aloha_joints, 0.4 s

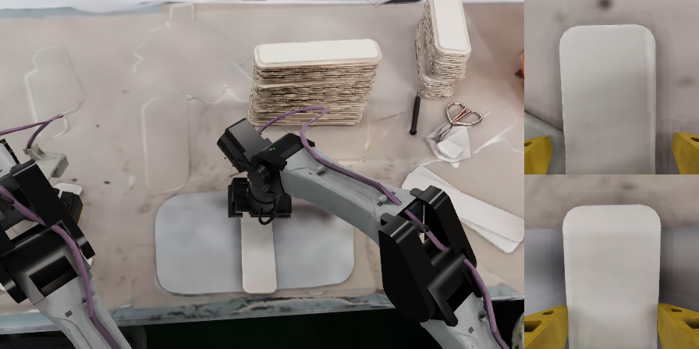R joints 45 144 126 -52 7 37, 413 156 26, 32 15 -93, 14 -98 -11, 57. L joints 44 133 105 -49 16 49, 385 545 19, 35 -4 -94, -11 -99 1, 77. Camera -99 112 769, 63 4 -78, 6 -100 0
[0.775, 2.315, 1.826, -0.855, 0.282, 0.853, 0.82, 0.785, 2.517, 2.200, -0.912, 0.124, 0.649, 0.60]

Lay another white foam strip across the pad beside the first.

[0.776, 2.343, 1.825, -0.851, 0.279, 0.845, 0.81, 0.788, 2.548, 2.216, -0.932, 0.126, 0.652, 0.55]
